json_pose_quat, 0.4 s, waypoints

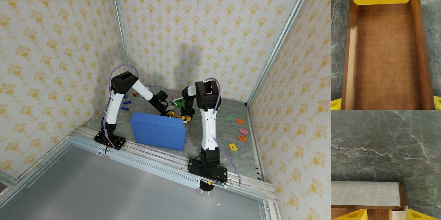R 345 -120 20, -1 3 -100, 13 -99 -3, 26. L 330 -13 13, 9 -70 -71, -99 -13 0, 53. Camera -395 -209 710, 73 25 -64, 32 -95 0
{"right": {"position": [0.345, -0.120, 0.020], "rotation": [0.014, -0.998, -0.066, 0.004], "gripper": 0.026}, "left": {"position": [0.330, -0.013, 0.013], "rotation": [0.254, 0.695, -0.608, 0.287], "gripper": 0.053}}

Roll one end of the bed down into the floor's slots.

{"right": {"position": [0.342, -0.126, 0.052], "rotation": [-0.002, -0.998, -0.066, 0.010]}, "left": {"position": [0.330, -0.013, 0.015], "rotation": [0.252, 0.695, -0.609, 0.287], "gripper": 0.042}}
